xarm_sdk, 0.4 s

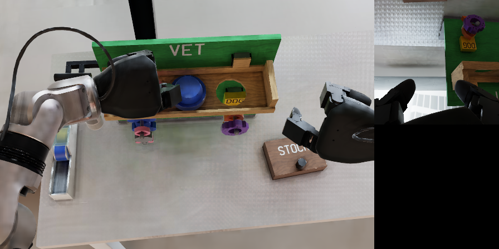R 312 -166 243, 78 6 -63, -7 100 1, 54, tips -14 50 130, -16 114 128, -47 42 59. L 384 91 231, 61 -11 -79, -18 -98 0, 40, tips 9 59 126, 9 108 133, 45 42 55. Camera 51 56 776, 43 -4 -90, -10 -100 0
right.set_servo_cartesian([311.7, -165.9, 243.0, 179.1, 51.2, -176.6])
right.set_gripper_position(484)
right.move_thumb(-14.1, 50.0, 129.9)
right.move_index(-15.9, 113.5, 127.5)
right.move_middle(-47.5, 42.1, 59.1)
left.set_servo_cartesian([384.1, 90.9, 230.7, 179.8, -38.2, -10.1])
left.set_gripper_position(355)
left.move_thumb(8.6, 59.4, 125.5)
left.move_index(9.5, 108.2, 132.7)
left.move_middle(45.1, 41.8, 55.5)

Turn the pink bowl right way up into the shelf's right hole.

right.set_servo_cartesian([304.5, -135.9, 243.2, 156.8, 40.1, -197.9])
right.set_gripper_position(706)
right.move_thumb(-15.6, 40.6, 129.7)
right.move_index(-17.9, 121.4, 127.5)
left.set_servo_cartesian([370.4, 83.6, 264.7, 171.2, -37.1, -2.6])
left.set_gripper_position(159)
